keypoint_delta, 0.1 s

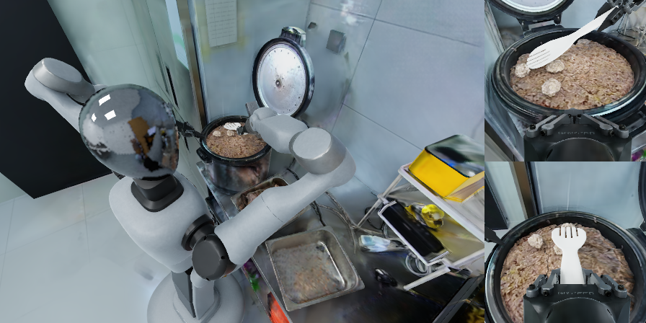R -5 665 834, -27 70 66, 92 0 38, 34. L -207 730 870, 79 60 12, 14 1 -99, 0. Camera 1019, 0 73 69, 100 0 0

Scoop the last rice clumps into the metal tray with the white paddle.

R507486469532496518470496491 L499504499498502498498502498
